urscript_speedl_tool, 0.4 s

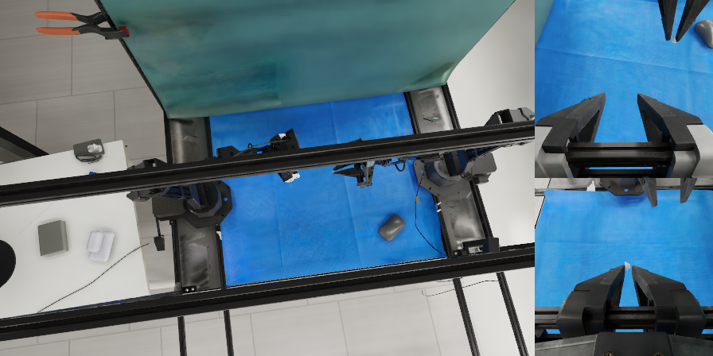R 236 1141 342, -83 54 -11, -13 0 99, 3. L 114 1133 382, 75 63 21, 28 -1 -96, 35. Camera 1396, 0 96 27, 100 0 0

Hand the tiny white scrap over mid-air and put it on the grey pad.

speedl(in_tool([-0.001, 0.000, 0.000, -0.02, 0.00, 0.00]), a=5) # right
rq_move(254) # right
speedl(in_tool([0.038, 0.117, 0.097, -0.22, 0.20, 0.16]), a=5) # left
rq_move(94) # left
